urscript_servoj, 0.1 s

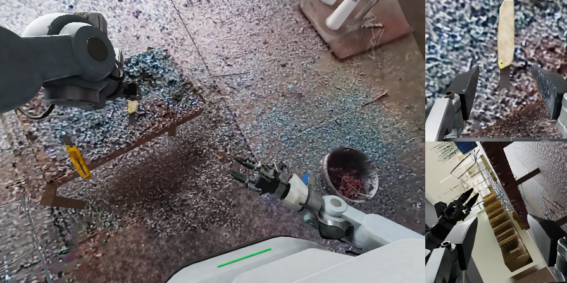R joints -95 53 4 103 121 -23 -22, 284 -26 273, 66 75 -8, -38 24 -89, 53. L joints 129 41 -71 -107 -138 25 -35, 508 223 342, 33 -6 -94, -17 -98 1, 53. Camera 191 161 864, 28 -23 -93, -26 -95 16
servoj([-1.6608, 0.9329, 0.0680, 1.8019, 2.1072, -0.3971, -0.3866]) # right
rq_move(121) # right
servoj([2.2453, 0.7146, -1.2339, -1.8606, -2.4085, 0.4294, -0.6122]) # left
rq_move(122) # left

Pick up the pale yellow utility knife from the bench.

rq_move(119) # right
servoj([2.2504, 0.7399, -1.2450, -1.8277, -2.4256, 0.4482, -0.6083]) # left
rq_move(120) # left
